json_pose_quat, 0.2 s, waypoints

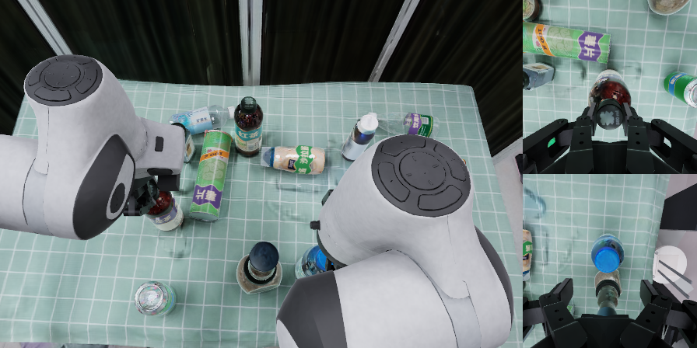R 325 -104 267, 0 0 -100, -100 -5 0, 76. L 425 196 208, 0 -1 -100, -100 -5 0, 28. Camera 218 15 844, 37 -2 -93, 4 -100 4
{"right": {"position": [0.325, -0.104, 0.267], "rotation": [0.001, -0.725, 0.688, -0.002], "gripper": 0.076}, "left": {"position": [0.425, 0.196, 0.208], "rotation": [0.003, 0.726, -0.688, 0.002], "gripper": 0.028}}

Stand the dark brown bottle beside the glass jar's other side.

{"right": {"position": [0.326, -0.103, 0.267], "rotation": [-0.004, -0.725, 0.689, -0.004]}, "left": {"position": [0.356, 0.173, 0.208], "rotation": [-0.001, 0.726, -0.687, -0.001], "gripper": 0.000}}
